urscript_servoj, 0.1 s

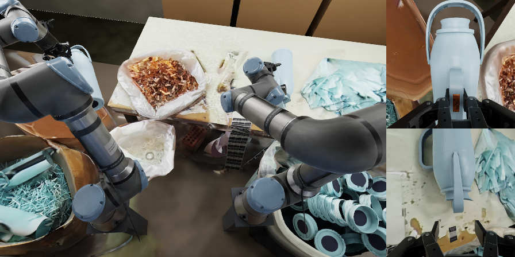R joints -73 -89 -127 -56 55 30, 471 -465 142, 14 -56 -82, -26 -82 52, 64. L joints -56 -116 -72 -87 77 13, 650 515 232, 7 -22 -97, 36 -90 23, 23. Camera -169 -45 998, 49 -2 -87, -4 -100 0
servoj([-1.2783, -1.5564, -2.2087, -0.9856, 0.9553, 0.5169]) # right
rq_move(68) # right
servoj([-0.9707, -2.0221, -1.2481, -1.5171, 1.3441, 0.2308]) # left
rq_move(187) # left

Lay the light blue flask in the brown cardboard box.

servoj([-1.3221, -1.5848, -2.3114, -0.7425, 0.9348, 0.3705]) # right
servoj([-0.8669, -2.2234, -1.0249, -1.5783, 1.3398, 0.0990]) # left
rq_move(254) # left
